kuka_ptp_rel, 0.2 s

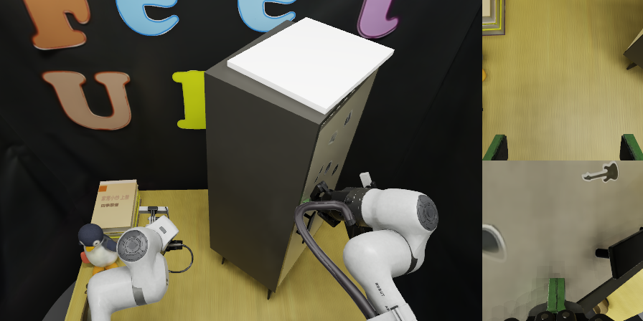R joints 0 -54 18 -129 36 121 66, 347 -57 646, 59 46 -66, -52 -40 -75, 0. L joints 5 -63 7 -159 1 127 11, 353 379 421, 51 -1 -86, 1 -100 1, 91. Camera -246 191 1418, 70 -6 -71, -4 -100 4

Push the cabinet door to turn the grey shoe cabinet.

R: PTP_REL {A1 0.88, A2 -3.34, A3 -1.91, A4 -3.12, A5 0.30, A6 0.35, A7 -1.27}
R: GRIP(0.2)
